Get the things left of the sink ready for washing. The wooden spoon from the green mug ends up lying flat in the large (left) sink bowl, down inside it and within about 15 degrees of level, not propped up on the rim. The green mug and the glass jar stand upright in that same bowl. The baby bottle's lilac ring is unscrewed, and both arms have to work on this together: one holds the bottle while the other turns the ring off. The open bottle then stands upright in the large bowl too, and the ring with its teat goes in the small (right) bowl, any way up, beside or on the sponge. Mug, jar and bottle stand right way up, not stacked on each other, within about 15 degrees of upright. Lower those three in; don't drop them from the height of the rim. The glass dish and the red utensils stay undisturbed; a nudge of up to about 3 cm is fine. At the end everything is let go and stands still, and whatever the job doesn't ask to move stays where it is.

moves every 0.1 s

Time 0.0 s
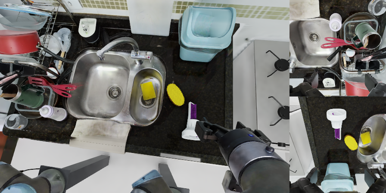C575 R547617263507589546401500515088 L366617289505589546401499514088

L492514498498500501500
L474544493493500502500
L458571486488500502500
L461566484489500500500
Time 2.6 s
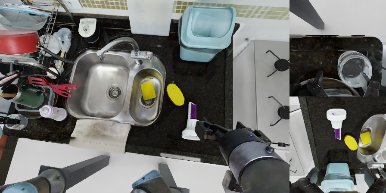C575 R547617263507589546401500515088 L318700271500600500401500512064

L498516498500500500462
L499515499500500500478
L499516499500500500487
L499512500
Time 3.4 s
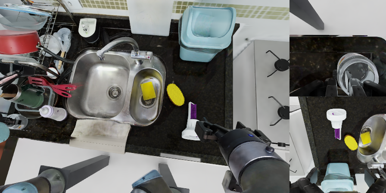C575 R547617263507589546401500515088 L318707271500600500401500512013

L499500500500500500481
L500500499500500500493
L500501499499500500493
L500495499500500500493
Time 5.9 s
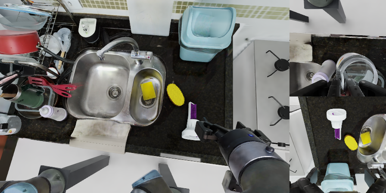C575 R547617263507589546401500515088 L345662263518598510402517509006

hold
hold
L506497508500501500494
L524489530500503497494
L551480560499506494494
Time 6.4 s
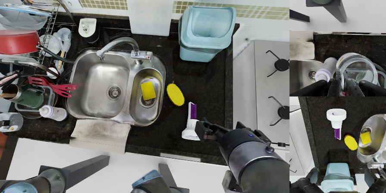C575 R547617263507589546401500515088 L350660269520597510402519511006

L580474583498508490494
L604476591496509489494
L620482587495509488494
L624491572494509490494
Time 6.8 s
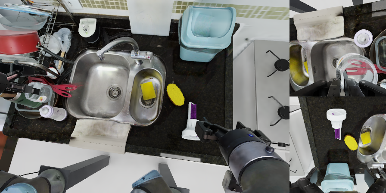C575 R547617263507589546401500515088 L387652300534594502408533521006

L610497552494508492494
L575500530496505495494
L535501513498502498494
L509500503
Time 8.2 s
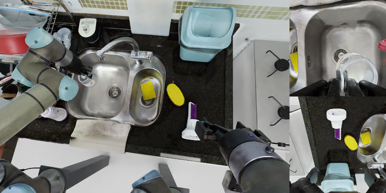C575 R547617263507589546401500515088 L419698329514599495402515513006

L513637525501492521494
L507629514502493520494
L503611506503494517494
L499586501504496514494
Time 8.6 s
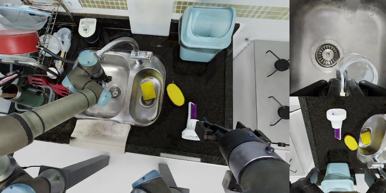C575 R547617263507589546401500515088 L422742334491600498401491505006

L499554499503498509494
L499524499501499504494
L499507499
hold
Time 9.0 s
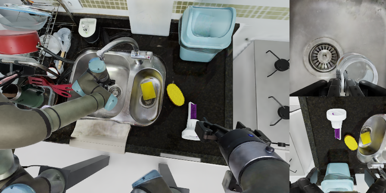C575 R547617263507589546401500515088 L422752334485599499401485503006

hold
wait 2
L500504500
L499508500
L499510500
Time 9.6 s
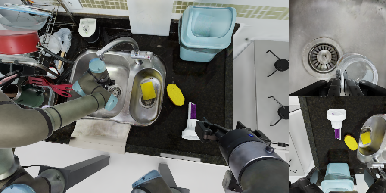C575 R547617263507589546401500515088 L421754334485599499401485503006

L498510501
L499508500
L499506500
L500503500
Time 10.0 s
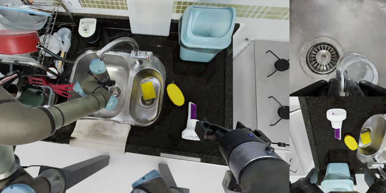C575 R547617263507589546401500515088 L421756334485599499401485503006

L500502500
L500501500500500500522
L500501500500500500522
L500500500500500500522
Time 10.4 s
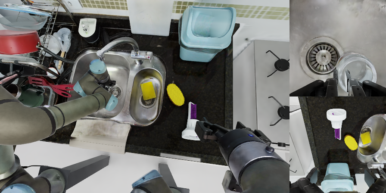C575 R547617263507589546401500515088 L421757334485599499401485503022

L500500500500500500512
L500495500
L501491500
L502486500
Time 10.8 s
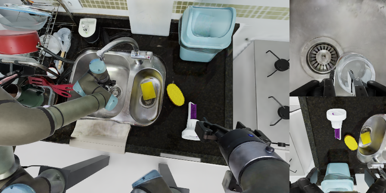C575 R547617263507589546401500515088 L421756334485599499401485503028

L502486499
L502486499500500500532
L502486499500500500532
L502486500500500500531
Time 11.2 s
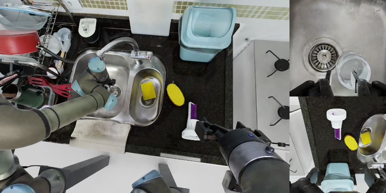C575 R547617263507589546401500515088 L422750334485599499401485503047

L503485500501500500519
L502490500501500500507
L502495500
hold
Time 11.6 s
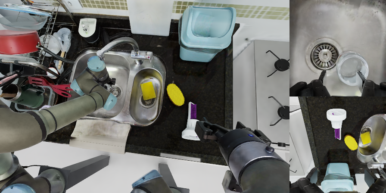C575 R547617263507589546401500515088 L422747334485599500401485503060

hold
L498499496499503502500
L494496483496509506500
L488491466492519513500
L481485451488529520500
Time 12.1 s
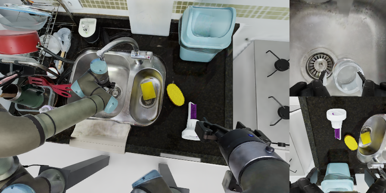C575 R547617263507589546401500515088 L419746326475597496405476519060

L473477442485537525500
L466468439482542528500
L461459441479545531500
L459452449477546532500
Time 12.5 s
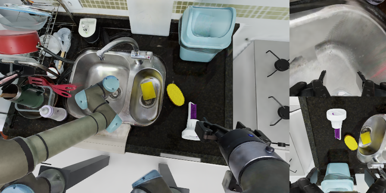C575 R547617263507589546401500515088 L409736307444583497434459563060

L461449458476545532500
L466449468476541529500
L473454477479535526500
L480463486483526520500
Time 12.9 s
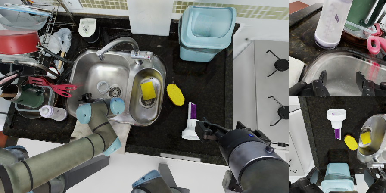C575 R547617263507589546401500515088 L396718294419558512492469595060

L488476493490516513500
L495489497495507506500
L499497499
hold
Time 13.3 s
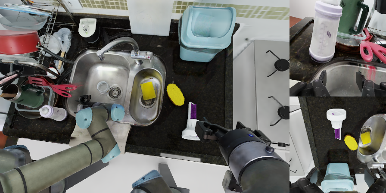C575 R547617263507589546401500515088 L393712292415549519509478597060

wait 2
L494494488497505505500
L480479465491514515500
L466464449485523525500
L467465457487521524500
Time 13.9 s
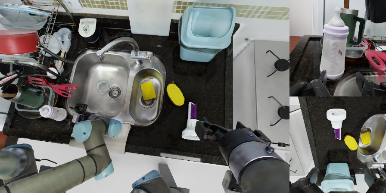C575 R547617263507589546401500515088 L385704280411535530530494595060

L481480480493512514500
L495494496499503504500
hold
hold
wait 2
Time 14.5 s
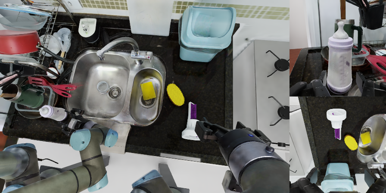C575 R547617263507589546401500515088 L382701277411529534536500593060

L495502502500500500528
L490503504500500500528
L486505506500500500527
L486504506500500500515
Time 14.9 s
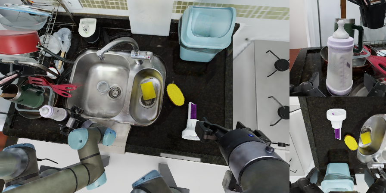C575 R547617263507589546401500515088 L379702279411529534536499593086

L486504506
L486504505
L486504505
L486504505
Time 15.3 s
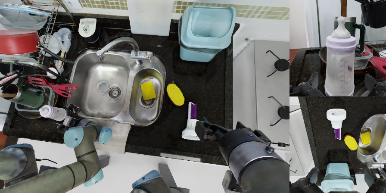C575 R547617263507589546401500515088 L375703280411529534536499593087

L486504505
L487505506
L486505505
L486505505
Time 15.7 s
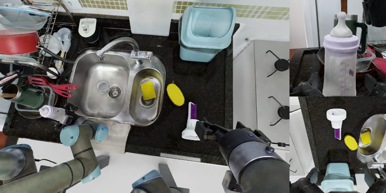C575 R547617263507589546401500515088 L369705282411529534536499593087

L486504505
L487504505
L491503503
L494502502
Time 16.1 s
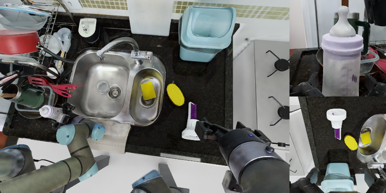C575 R547617263507589546401500515088 L365706284411529534536499593087

L496501502
L496501501499500500460
L498501500499500500460
L499501500500500500460
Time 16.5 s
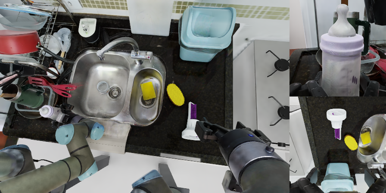C575 R547617263507589546401500515088 L364707284411529534536500593068

L500500500500500500460
L499500500500500500460
L499500500500500500460
L500495500500500500460
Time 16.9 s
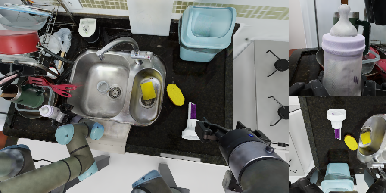C575 R547617263507589546401500515088 L364707284411529534536500593063

L500489500
L503486498
L505488496
L508489494
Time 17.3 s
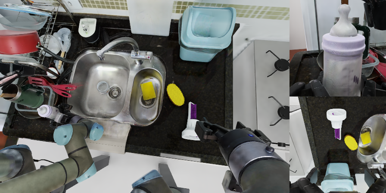C575 R547617263507589546401500515088 L365702283411529534536500593063

L508489494
L508488494
L508489494
L505492496
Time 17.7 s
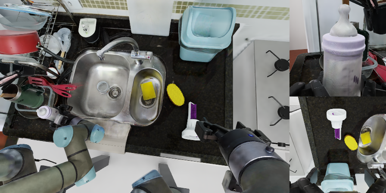C575 R547617263507589546401500515088 L368698281411529534536500593063

L503497498
hold
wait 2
L506500495
L515500487
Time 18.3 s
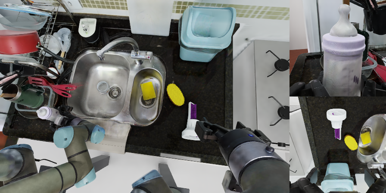C575 R547617263507589546401500515088 L369698280411529534536500593063

L519500483
L513500489
L504500496
hold
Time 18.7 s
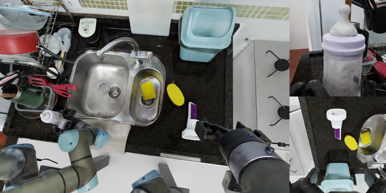C575 R547617263507589546401500515088 L373698276411529534536500593063

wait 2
R499500502
R495500506499499501500
R489499513498498503500
R483498521497496505500
R476499528496495506500
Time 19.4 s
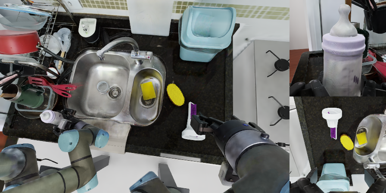C575 R544617267504590544401498513088 L373698276411529534536500593063

R468501535495494506500
R458503541493494506500
R448506546492494506500
R437510549491493506500
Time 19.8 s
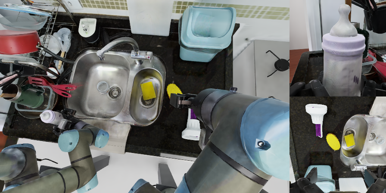C575 R527618283492593535401490505088 L373698276411529534536500593063

R425514549490492505500
R412518548490492503500
R398523543489492502500
R387529536489492500500
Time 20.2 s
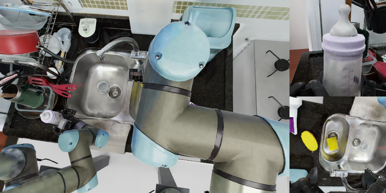C575 R494625300485597522401486497088 L373698276411529534536500593063

R377534526489491499500
R369539514490491497500
R365543501492492496500
R365546488493492495500
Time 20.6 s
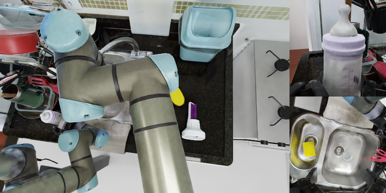C575 R447639304488599508401489488088 L373698276411529534536500593063

R369547475494493494500
R376547464495493494500
R386546455496494494500
R400544452497494494500
